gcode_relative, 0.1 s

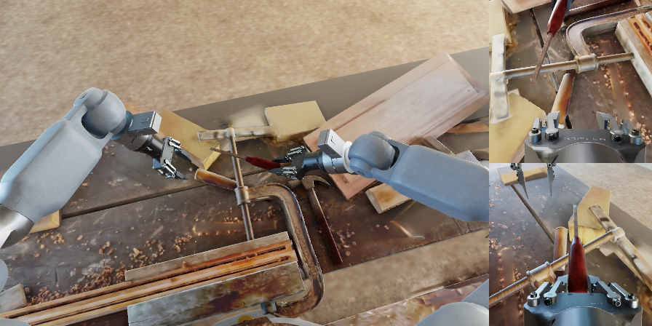R 498 -182 145, 41 61 -68, 84 -54 3, 29. L 542 55 161, -13 -46 -88, -94 33 -4, 56. Camera 107 1 965, 45 -12 -88, -25 -97 0

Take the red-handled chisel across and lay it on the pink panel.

T1 G91 G1 X1.3 Y-15.2 Z-0.2 A-0.2 B-0.1 C-1.7 S0.0
T2 G91 G1 X2.8 Y-6.5 Z-3.2 A1.2 B-0.4 C-0.8 S57.0
